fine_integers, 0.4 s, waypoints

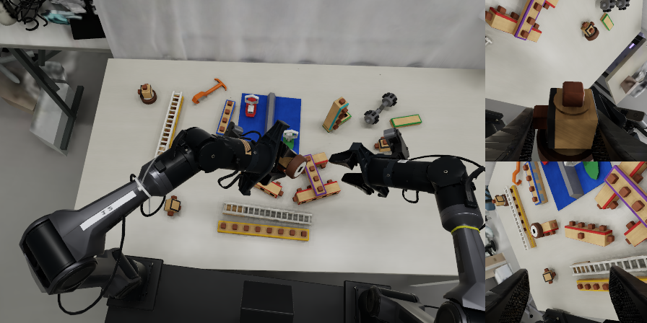R 276 -173 244, 29 66 -69, -31 -62 -72, 63. L 247 -35 306, 25 -70 -67, 67 -37 64, 43. Camera -38 35 950, 39 3 -92, 11 -99 2
27587,-17278,24379,-22856,5266,-1934,6289,24672,-3471,30637,20881,9827,-913,4264

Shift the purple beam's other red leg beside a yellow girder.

30146,-19485,16715,-24042,10277,1329,6256,24667,-3467,30619,20892,9836,-920,0
